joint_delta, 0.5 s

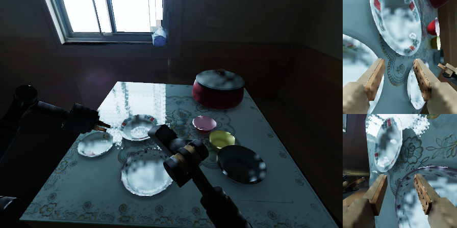R joints 158 -130 63 66 -16 -71 -104, 676 48 111, 68 42 -60, -25 -64 -73, 30. L joints -161 -85 99 -66 -57 87 -11, 760 281 107, 25 -74 -62, -19 -67 72, 30. Base. Head 0 36. Camera 227 -2 576, 80 0 -59, 0 -100 1

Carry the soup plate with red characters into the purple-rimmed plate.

R500500500500500500500499 L500500500500500500500499 B525498503
